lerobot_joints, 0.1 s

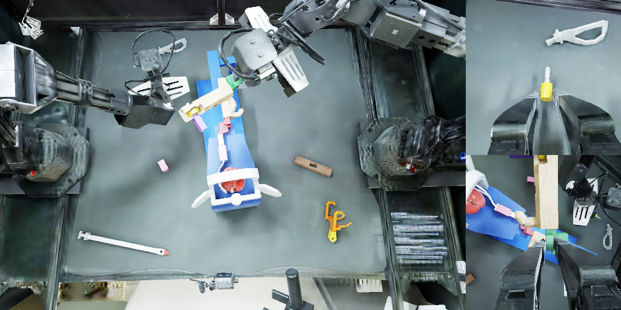R joints -20 -8 2 22 63 -61, 72 -39 311, -14 60 -79, 81 53 25, 8. L joints 11 21 32 -118 -65 44, 231 183 37, 77 22 -60, 26 -97 -2, 12. Camera -198 -18 812, 25 -1 -97, -2 -100 1
{"right_j1.pos": -20.0, "right_j2.pos": -7.7, "right_j3.pos": 2.0, "right_j4.pos": 22.3, "right_j5.pos": 63.0, "right_j6.pos": -60.8, "right_grip.pos": 13, "left_j1.pos": 11.3, "left_j2.pos": 21.1, "left_j3.pos": 31.6, "left_j4.pos": -117.9, "left_j5.pos": -65.5, "left_j6.pos": 44.4, "left_grip.pos": 21}

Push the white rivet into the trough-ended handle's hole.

{"right_j1.pos": -22.0, "right_j2.pos": -10.8, "right_j3.pos": 4.3, "right_j4.pos": 16.7, "right_j5.pos": 59.0, "right_j6.pos": -44.4, "right_grip.pos": 0, "left_j1.pos": 4.8, "left_j2.pos": 16.6, "left_j3.pos": 27.8, "left_j4.pos": -118.0, "left_j5.pos": -71.3, "left_j6.pos": 44.4, "left_grip.pos": 0}
